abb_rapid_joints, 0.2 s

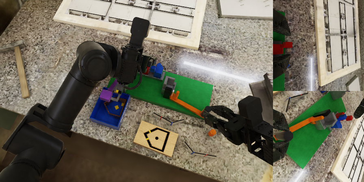R joints -17 -47 23 -122 -43 57 11, 482 -133 93, 52 53 -67, 72 -70 0, 22. L joints -39 18 -20 -94 75 69 58, 621 140 133, 68 -3 -73, -5 -100 0, 44. Camera 168 42 796, 41 12 -90, 27 -96 0
T_ROB_R: MoveAbsJ [-16.9,-46.7,23.0,-121.6,-43.0,56.8,10.8], vmax, fine, tool0;
T_ROB_R: g_MoveTo 22.2;
T_ROB_L: MoveAbsJ [-39.2,17.8,-19.7,-94.1,74.9,69.3,58.1], vmax, fine, tool0;
T_ROB_L: g_MoveTo 44.1;

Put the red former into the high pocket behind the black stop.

T_ROB_R: MoveAbsJ [-17.0,-46.5,23.1,-121.3,-43.0,56.9,11.0], vmax, fine, tool0;
T_ROB_R: g_MoveTo 0.0;
T_ROB_L: MoveAbsJ [-39.1,18.2,-22.1,-91.5,70.7,65.8,53.6], vmax, fine, tool0;
T_ROB_L: g_MoveTo 28.6;
